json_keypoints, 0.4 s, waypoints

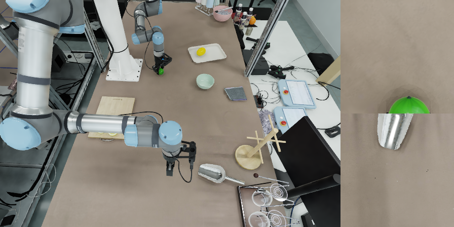R 416 -835 199, 1 -1 -100, -5 -100 1, 88. L 287 -33 20, 0 0 -100, -61 -79 0, 49. Camera 424 -1105 1016, -3 56 -83, 100 5 0
{"right": {"points": [415.3, -834.2, 318.9, 419.3, -781.3, 198.6, 413.7, -888.8, 199.3]}, "left": {"points": [287.2, -32.9, 139.9, 265.4, -60.5, 20.1, 307.9, -5.7, 19.8]}}

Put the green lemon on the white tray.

{"left": {"points": [289.2, -31.5, 144.8, 279.7, -43.3, 24.8, 297.7, -20.1, 24.7]}}
